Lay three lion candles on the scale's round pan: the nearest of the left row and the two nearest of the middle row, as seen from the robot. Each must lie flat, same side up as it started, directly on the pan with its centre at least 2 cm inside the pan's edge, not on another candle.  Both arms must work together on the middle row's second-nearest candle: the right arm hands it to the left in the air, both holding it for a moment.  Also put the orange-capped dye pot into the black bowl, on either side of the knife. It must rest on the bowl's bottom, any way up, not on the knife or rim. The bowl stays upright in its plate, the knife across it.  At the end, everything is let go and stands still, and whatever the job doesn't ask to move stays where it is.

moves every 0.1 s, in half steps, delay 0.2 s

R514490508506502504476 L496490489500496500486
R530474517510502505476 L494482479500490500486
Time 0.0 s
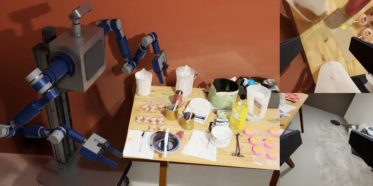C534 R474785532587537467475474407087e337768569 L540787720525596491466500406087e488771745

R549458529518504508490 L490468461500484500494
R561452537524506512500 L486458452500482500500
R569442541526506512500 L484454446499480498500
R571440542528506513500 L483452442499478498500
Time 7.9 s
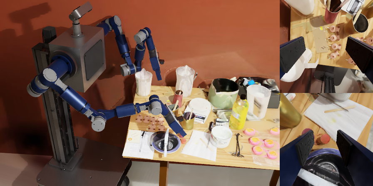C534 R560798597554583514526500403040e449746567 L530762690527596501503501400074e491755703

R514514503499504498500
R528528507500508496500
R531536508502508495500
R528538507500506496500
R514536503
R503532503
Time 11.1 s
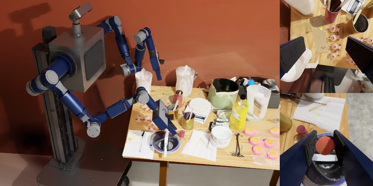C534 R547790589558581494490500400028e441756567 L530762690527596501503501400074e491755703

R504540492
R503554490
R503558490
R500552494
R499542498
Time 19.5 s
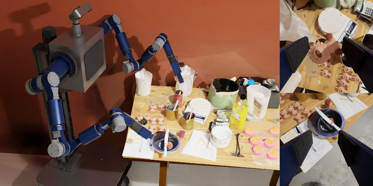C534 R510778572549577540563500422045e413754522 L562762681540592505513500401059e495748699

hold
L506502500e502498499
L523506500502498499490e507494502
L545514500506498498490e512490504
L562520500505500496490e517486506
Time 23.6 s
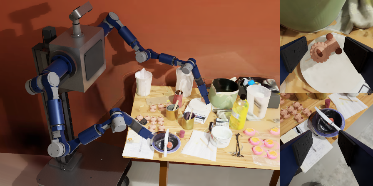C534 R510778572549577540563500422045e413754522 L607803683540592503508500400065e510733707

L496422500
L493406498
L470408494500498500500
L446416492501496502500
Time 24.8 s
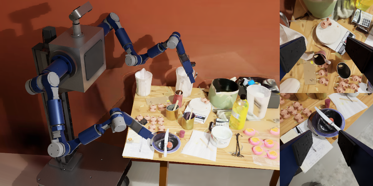C534 R510778572549577540563500422045e413754522 L576760679537593505514499401072e497734691

L434460490
L450470493498498501500
L475486496
L495496498
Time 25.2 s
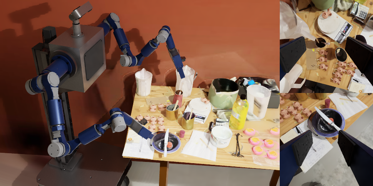C534 R510778572549577540563500422045e413754522 L561750677535593506516500401072e491733685

hold
hold
hold
hold
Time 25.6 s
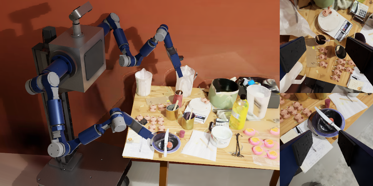C534 R510778572549577540563500422045e413754522 L558749677535594505516499401072e490733685

L497506497e498504501
L491522488503498501500e493516503
L481544477503496501500e486532507
L468566465501494502500e476548511
L452584456500494504500e467558514
L436598449500494506500e459564517
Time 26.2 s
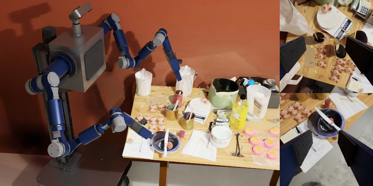C534 R510778572549577540563500422045e413754522 L556756673535594507519501402072e487737686

L417610444499496509500e450568521
L397614442498496511500e443568524
L381614444497496514500e437564526
L370608448497498514500e433558525
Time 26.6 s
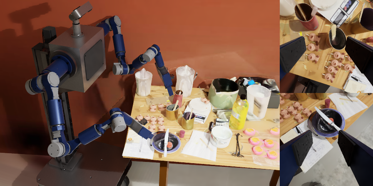C534 R510778572549577540563500422045e413754522 L541776662530595508523500403072e478750689

L364596455497498514500e433550525
L369582464496498517500e438540523
L385564473497498514500e448530520
L408544481498498511500e459522515
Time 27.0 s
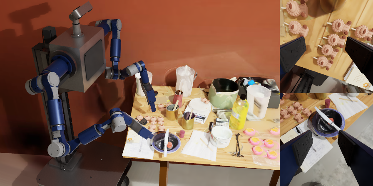C534 R510778572549577540563500422045e413754522 L517795652522597506526500403072e467761694

L443526489498500507500e476512509
L480510497e491504504
hold
hold
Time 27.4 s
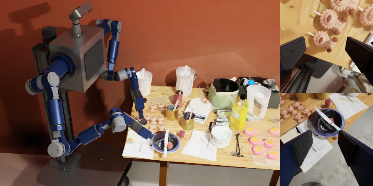C534 R510778572549577540563500422045e413754522 L498805648513599504527500404072e458766697

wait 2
L497512499
L494524500500502500500
L494518502
L498518501
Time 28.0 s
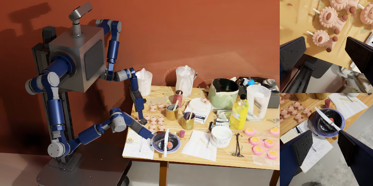C534 R510778572549577540563500422045e413754522 L498807648513599503527500404072e457766698

L500524500
L498520501
L500520500
L500526500
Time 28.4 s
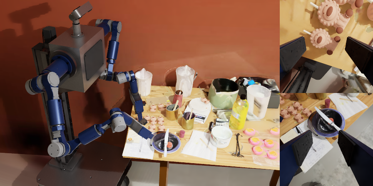C534 R510778572549577540563500422045e413754522 L497811648514599503526500403072e456768700

L501518502e487502500
L500504500500500500478e488498496
L498500501500500500478
L500500500500500500491
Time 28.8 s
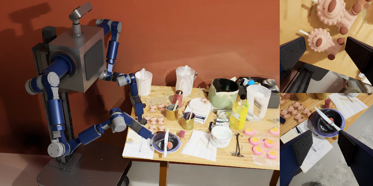C534 R510778572549577540563500422045e413754522 L498815648514599504526500404065e455769701

L500500500500500500492
L500500500500500500492
hold
L500478500
L500456500
L522436509500506500490
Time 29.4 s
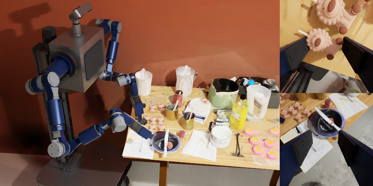C534 R510778572549577540563500422045e413754522 L497814648513599504526500404059e455768700

L549424516500512500490
L566426522500516500490
L576428525500518500490
L579430528500518500490
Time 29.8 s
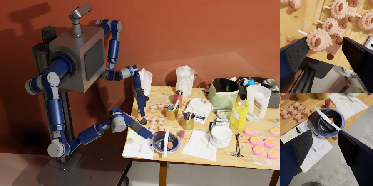C534 R510778572549577540563500422045e413754522 L503801651513599503520501402059e461765697

L579430528497518499490
L580430530499518498490
L580430530499518498490
L579430528500518500490
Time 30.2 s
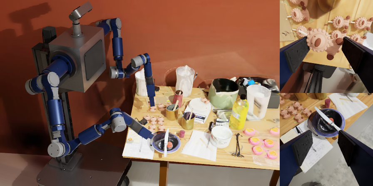C534 R510778572549577540563500422045e413754522 L519787657513599501506500400059e476758695

L581430527500518500490
L578430526499518498490
L574432528499516498490
L560446523500512500490
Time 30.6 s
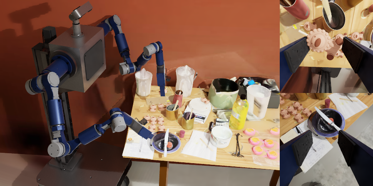C534 R510778572549577540563500422045e413754522 L536772663513599499491500400059e491748696

L547460517500510500490
L524480508
L507492502
hold
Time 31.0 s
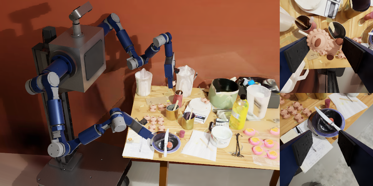C534 R510778572549577540563500422045e413754522 L547762667513599498482500402059e501739698

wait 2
L507504502e501500502
L529514504500496500490e506496504
L558526506500494500490e511490507
L582538514500494500490e517486511
